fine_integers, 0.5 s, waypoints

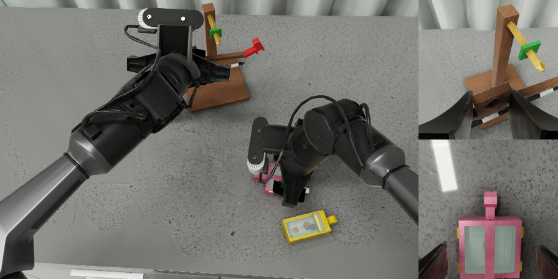R 285 -96 51, 7 17 -98, 98 -18 4, 72. L 413 78 209, 78 -6 -62, -8 -100 0, 29. Camera -1 -5 715, 46 7 -88, 6 -100 -4
28471,-9625,5111,-23303,-19560,-2527,7217,41278,7811,20919,27978,-1145,13475,2937

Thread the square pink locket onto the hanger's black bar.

28287,-9683,2422,-23348,-19610,-1781,7298,41279,7790,20914,27966,-1216,13487,0
